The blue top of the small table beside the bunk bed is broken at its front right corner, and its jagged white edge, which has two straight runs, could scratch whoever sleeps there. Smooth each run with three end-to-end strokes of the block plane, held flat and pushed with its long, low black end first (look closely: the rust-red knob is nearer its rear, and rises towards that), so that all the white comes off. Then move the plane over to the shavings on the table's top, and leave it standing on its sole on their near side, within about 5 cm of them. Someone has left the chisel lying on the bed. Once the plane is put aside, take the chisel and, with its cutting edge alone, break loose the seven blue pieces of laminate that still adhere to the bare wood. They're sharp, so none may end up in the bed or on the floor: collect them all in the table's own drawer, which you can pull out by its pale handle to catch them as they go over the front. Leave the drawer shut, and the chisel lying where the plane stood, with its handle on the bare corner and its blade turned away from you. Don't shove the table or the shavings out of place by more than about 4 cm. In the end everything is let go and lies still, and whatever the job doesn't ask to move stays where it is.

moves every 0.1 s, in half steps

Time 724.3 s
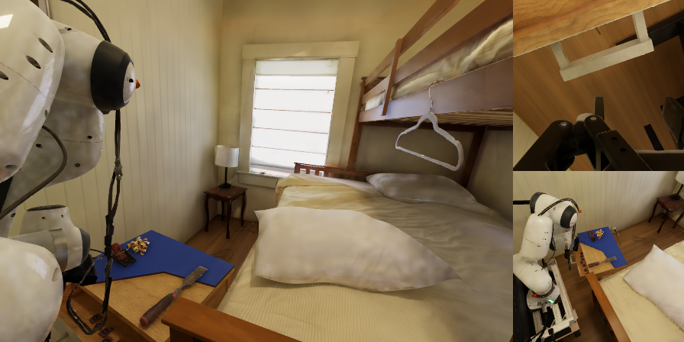C514 R374648349494599485569493428054e421484334

R487526514504504501500
R490514517506504500500
R492510517506504500500
R492510510
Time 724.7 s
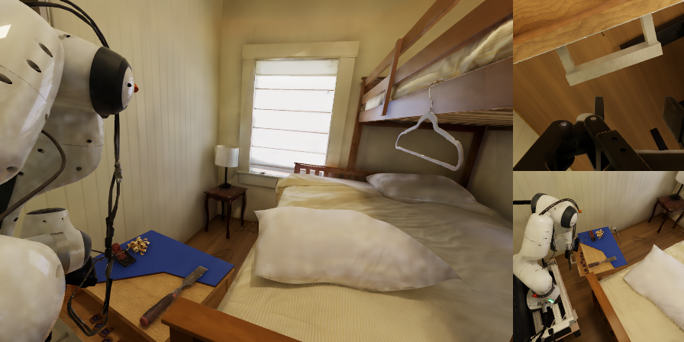C514 R373650351494599487569494428054e420486336

R495508503
R496506501
hold
hold
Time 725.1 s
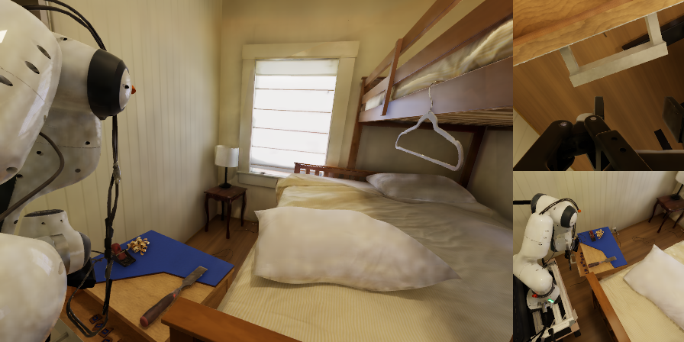C514 R372651351494599487568495427054e419487336

hold
hold
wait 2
R498512494500500500460
R497524490500500500460
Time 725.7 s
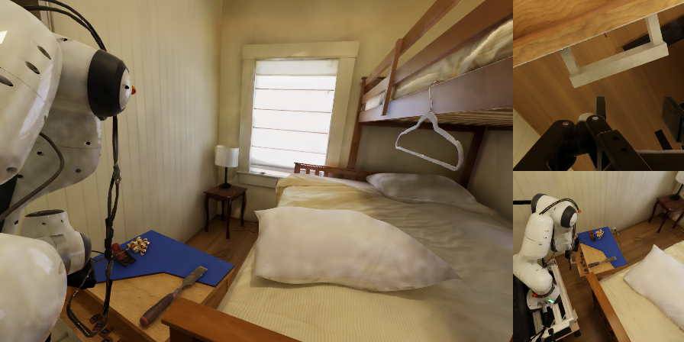C514 R372651351494599488568495427047e418487336

R494538485500500500460
R491548482500500500460
R487554481499500498467
R487556483499500498477
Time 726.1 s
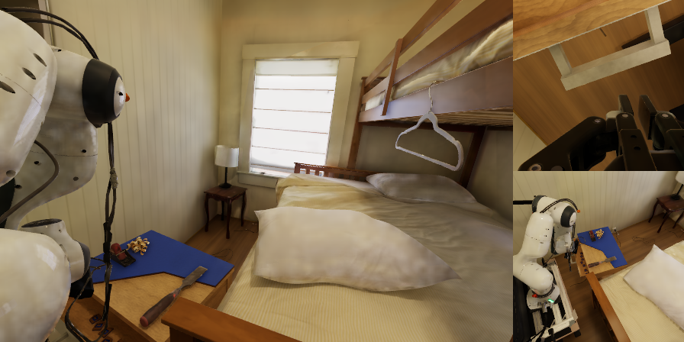C514 R372657348494599487568495427009e414491338

R489554488500500500486
R490554494
R496550499
R496550501
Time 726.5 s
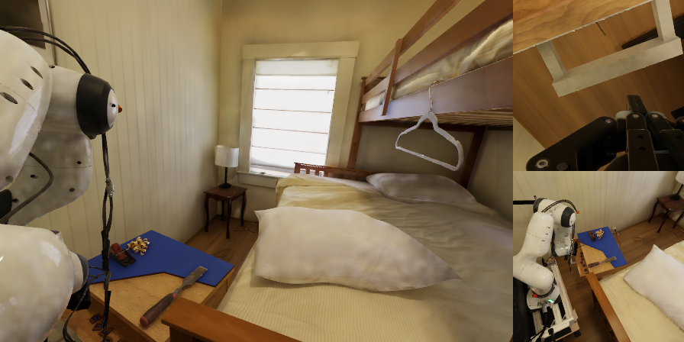C514 R371664347494599487568495427000e409498340

R497548503
R497546503
R502534516503500497500
R510522530505500497500
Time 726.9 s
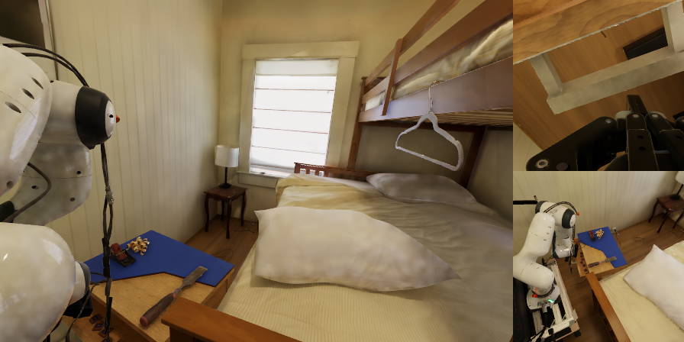C514 R371669347494599487568495427000e406503341

R515512544509500496500
R519506549511500495500
R521504550511500495500
R529504563513500493500
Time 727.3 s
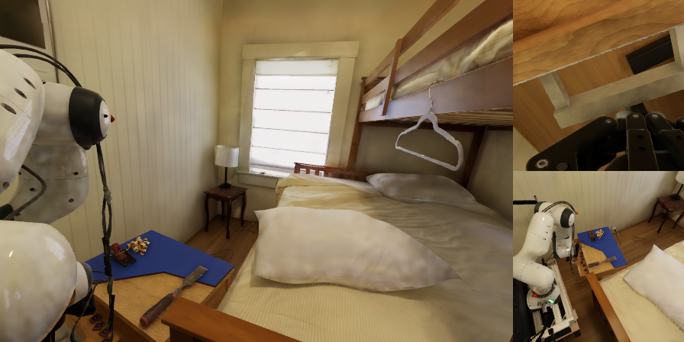C514 R372671350495599490569496427000e403503340

R535504578514502492500
R542504592516502492500
R550504605518502491500
R556504620520504491500
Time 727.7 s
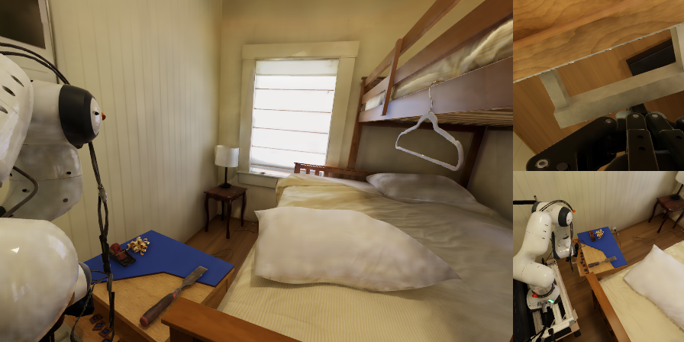C514 R372671350497600492569497428000e400503339

R563504632522504490500
R568504644524504488500
R572504651524504488500
R573504655524504488500
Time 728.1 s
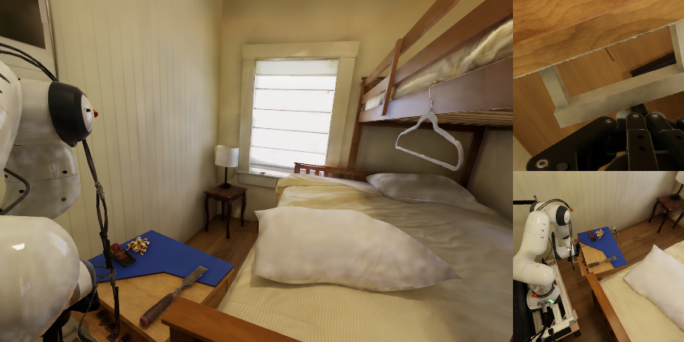C514 R375671355499600497570499428000e398504338

R573504655524506488500
R573506655524504488500
R573506653526504487500
R573506653526504487500
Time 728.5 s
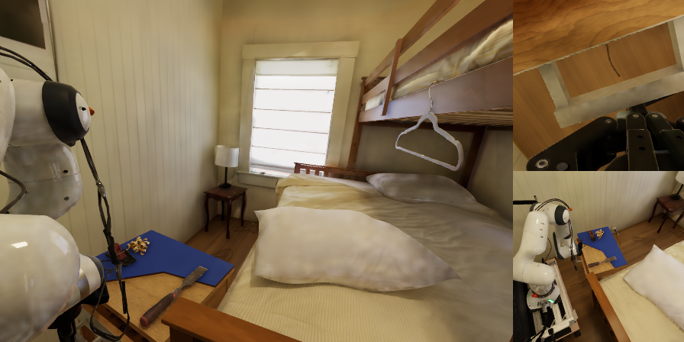C514 R378671362500600501569501428000e396504337

R572506651525504485500
R572504651523504486500
R569502645520506489500
R567500640518506489500
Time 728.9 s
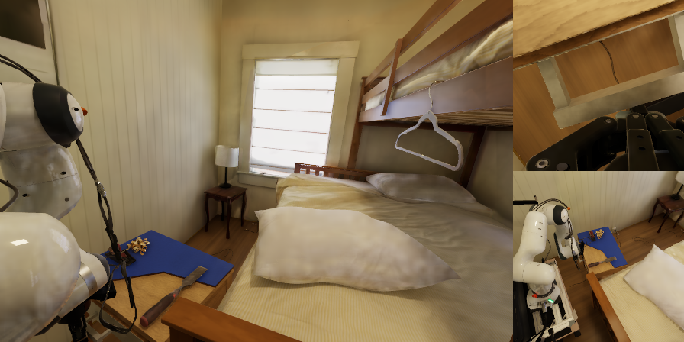C514 R381672368503600506570502429000e394506336

R566498636516506492500
R566496634514506492500
R566494636514504492500
R569494639514504492500
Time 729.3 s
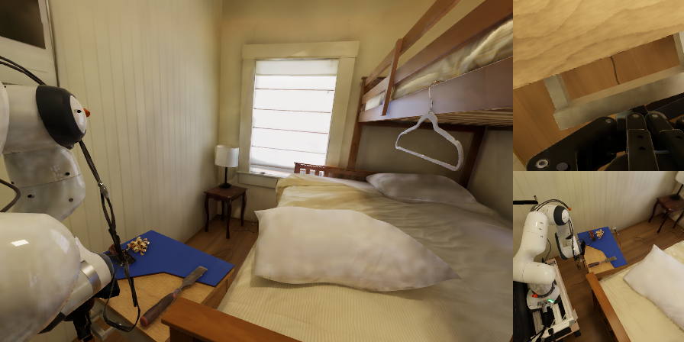C514 R383673372503600508569503428000e395507337

R566492636514504492500
R565492632514504490500
R565492632514502490500
R565492632514502490500
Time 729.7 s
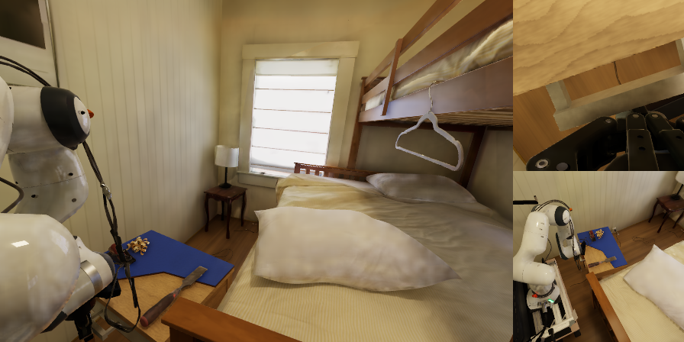C514 R383673372503600507569503428000e396508338

R565492632514502490500
R565490632514502490500
R567490631514502490500
R567490631514502490500
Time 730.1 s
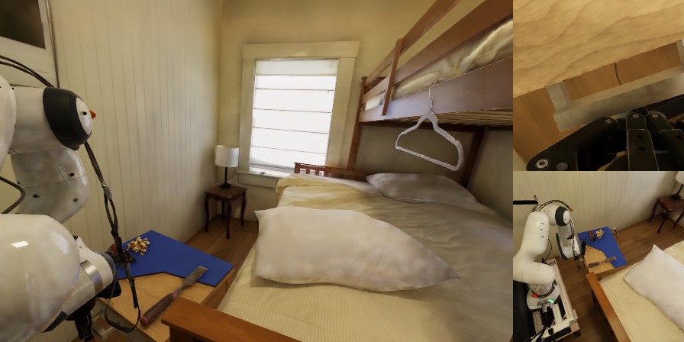C514 R383673372502600507569503427000e396508338

R567490631516502490500
R567490631515502488500
R567490631515502488500
R539490579515502488540
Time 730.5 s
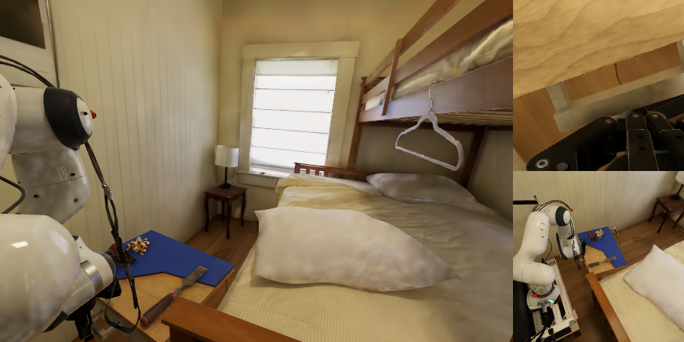C514 R383673372502600507569503427001e395508338

R513490526515502488540
R499490504516502490540
R482486488514504492537
R480468487509504496528
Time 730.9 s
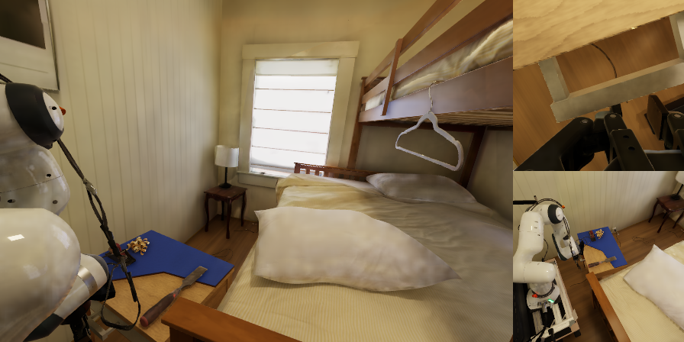C514 R381673370506599512570504429033e387508332

R489452482504504499519
R502420483502506499510
R511388485500506500500
R512354484500506500500
